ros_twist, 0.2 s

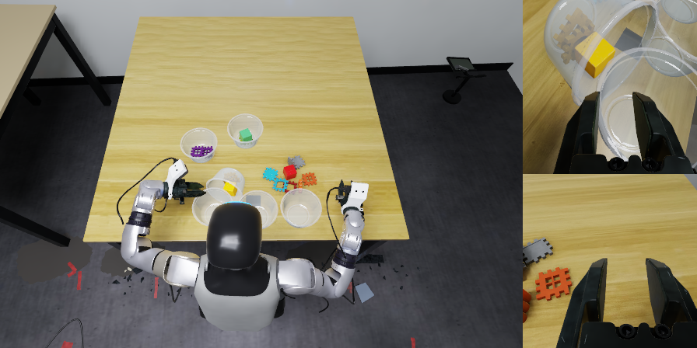R 330 -334 132, 96 -5 -27, -6 -100 -1, 29. L 289 159 115, 27 -81 -52, -85 -45 26, 26. Camera -119 -49 1028, 46 1 -89, 4 -100 1

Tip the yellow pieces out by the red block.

right_twist: {linear: {x: 0.000, y: 0.000, z: 0.000}, angular: {x: 0.00, y: 0.00, z: 0.00}}
right_gripper: {position: 0.030}
left_twist: {linear: {x: -0.022, y: -0.025, z: 0.049}, angular: {x: 0.31, y: -1.00, z: -0.56}}
left_gripper: {position: 0.036}
